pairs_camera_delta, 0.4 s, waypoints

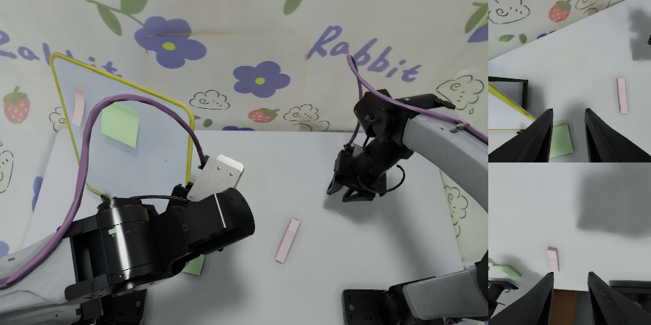R 205 68 634, -31 59 75, 90 44 3, 33. L -47 66 507, 23 -19 95, 90 42 -13, 31. Camera 710, -1 -38 -93

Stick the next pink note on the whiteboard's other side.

R: position x=+0 y=+0 z=+0 rotation rx=-0.1 ry=+0.0 rz=+0.0 grip=+1 | L: position x=+93 y=+98 z=+87 rotation rx=-17.7 ry=-5.9 rz=+1.8 grip=+1
